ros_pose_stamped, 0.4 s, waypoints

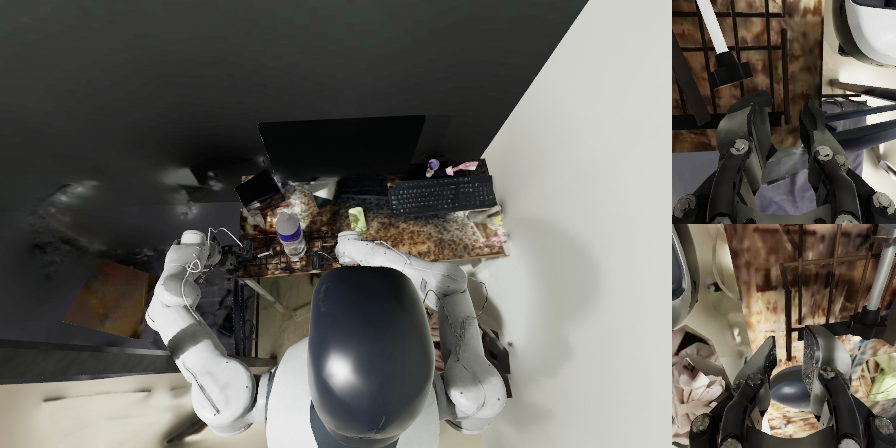R 442 8 30, 15 12 -98, 98 7 16, 22. L 413 388 25, -4 -50 -87, -99 -7 9, 21. Camera 63 23 1266, 39 0 -92, -1 -100 -1
right_pose: {position: {x: 0.4418, y: 0.0083, z: 0.0304}, orientation: {x: 0.675, y: 0.732, z: 0.095, w: 0.015}}
right_gripper: {position: 0.0217}
left_pose: {position: {x: 0.4131, y: 0.3879, z: 0.0252}, orientation: {x: 0.716, y: -0.649, z: 0.157, w: 0.206}}
left_gripper: {position: 0.0207}

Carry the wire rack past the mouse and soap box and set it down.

right_pose: {position: {x: 0.4276, y: 0.0035, z: 0.0740}, orientation: {x: 0.674, y: 0.733, z: 0.091, w: 0.014}}
right_gripper: {position: 0.0216}
left_pose: {position: {x: 0.4104, y: 0.4099, z: 0.0641}, orientation: {x: 0.716, y: -0.648, z: 0.156, w: 0.208}}
left_gripper: {position: 0.0217}
